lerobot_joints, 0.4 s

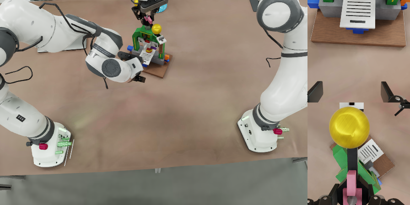R joints 17 35 46 -75 -25 100 -144, 455 4 309, 0 0 -100, -42 91 0, 47. L joints -34 8 -24 -145 75 160 -106, 266 94 103, 42 -18 -89, -38 -92 0, 87. Camera -315 14 1057, 41 -2 -91, -6 -100 -1
{"right_j1.pos": 17.4, "right_j2.pos": 35.0, "right_j3.pos": 45.9, "right_j4.pos": -75.0, "right_j5.pos": -24.6, "right_j6.pos": 99.6, "right_j7.pos": -144.1, "right_grip.pos": 53, "left_j1.pos": -34.1, "left_j2.pos": 8.3, "left_j3.pos": -24.3, "left_j4.pos": -144.6, "left_j5.pos": 75.4, "left_j6.pos": 160.2, "left_j7.pos": -105.6, "left_grip.pos": 99}

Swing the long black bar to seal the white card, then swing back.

{"right_j1.pos": 21.8, "right_j2.pos": 32.8, "right_j3.pos": 38.6, "right_j4.pos": -75.5, "right_j5.pos": -19.8, "right_j6.pos": 101.4, "right_j7.pos": -98.2, "right_grip.pos": 8, "left_j1.pos": -34.1, "left_j2.pos": 8.3, "left_j3.pos": -24.3, "left_j4.pos": -144.6, "left_j5.pos": 75.4, "left_j6.pos": 160.2, "left_j7.pos": -105.6, "left_grip.pos": 99}
